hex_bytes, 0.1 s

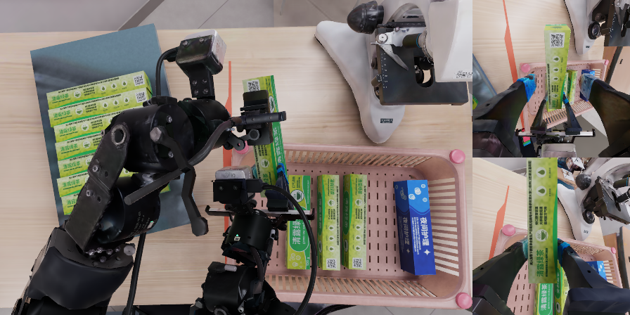R 54 522 54, 28 52 81, 88 -47 -1, 27. L 15 447 118, 45 83 33, 89 -46 -2, 57. Camera 714, 0 99 13, 100 0 0

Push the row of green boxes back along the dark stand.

800800800800800800FFF8187F382E8068067F9648
